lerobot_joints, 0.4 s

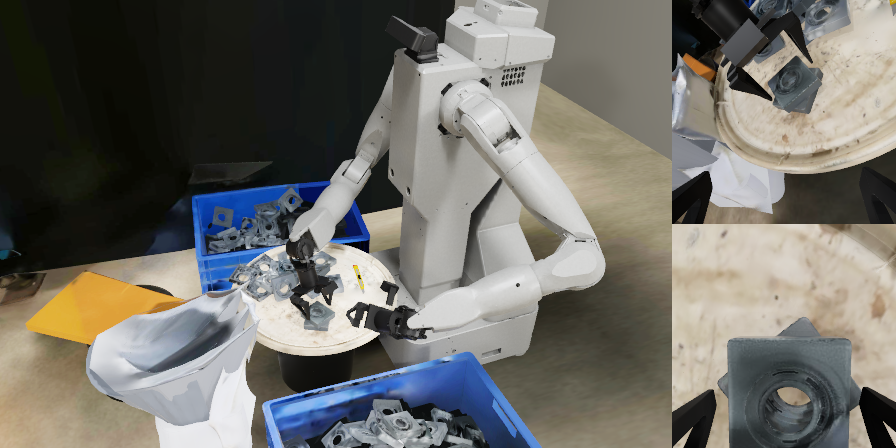R joints -23 -10 51 81 43 -19 81, 450 127 49, -16 32 -93, 90 44 -1, 89. L joints -29 53 5 -105 -2 -33 48, 383 319 162, 31 -81 -50, -83 3 -56, 89. Camera 881 1502 1352, -28 -78 -56, -94 34 0
{"right_j1.pos": -22.9, "right_j2.pos": -10.4, "right_j3.pos": 51.2, "right_j4.pos": 81.2, "right_j5.pos": 43.4, "right_j6.pos": -19.3, "right_j7.pos": 80.9, "right_grip.pos": 99, "left_j1.pos": -29.5, "left_j2.pos": 52.7, "left_j3.pos": 4.5, "left_j4.pos": -104.8, "left_j5.pos": -1.6, "left_j6.pos": -33.0, "left_j7.pos": 48.0, "left_grip.pos": 99}

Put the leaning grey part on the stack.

{"right_j1.pos": -25.6, "right_j2.pos": -12.9, "right_j3.pos": 52.4, "right_j4.pos": 85.4, "right_j5.pos": 40.8, "right_j6.pos": -23.0, "right_j7.pos": 83.3, "right_grip.pos": 100, "left_j1.pos": -29.5, "left_j2.pos": 52.7, "left_j3.pos": 4.5, "left_j4.pos": -104.8, "left_j5.pos": -1.6, "left_j6.pos": -33.0, "left_j7.pos": 48.0, "left_grip.pos": 99}
